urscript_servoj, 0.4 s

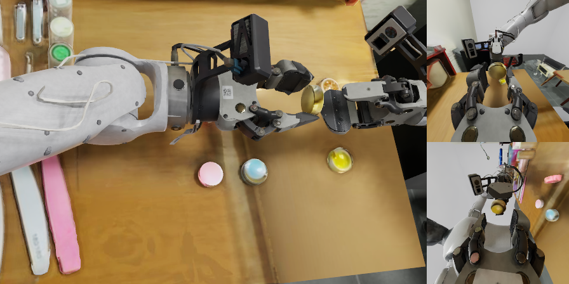R joints -23 -27 -1 -86 75 -29 63, 369 -132 174, 0 100 0, 0 0 -100, 53. L joints 23 -62 9 -78 44 -29 43, 369 -90 173, -3 -99 13, -100 3 0, 37. Camera 137 204 704, 30 -29 -91, -8 -96 28
servoj([-0.4050, -0.4738, -0.0111, -1.4986, 1.3032, -0.5009, 1.0961]) # right
rq_move(142) # right
servoj([0.3949, -1.0750, 0.1541, -1.3540, 0.7648, -0.5109, 0.7482]) # left
rq_move(176) # left

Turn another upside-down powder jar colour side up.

servoj([-0.4057, -0.4936, -0.0108, -1.5279, 1.2764, -0.4881, 1.0392]) # right
rq_move(141) # right
servoj([0.3981, -1.0764, 0.1515, -1.3522, 0.7669, -0.5064, 0.7511]) # left
rq_move(255) # left
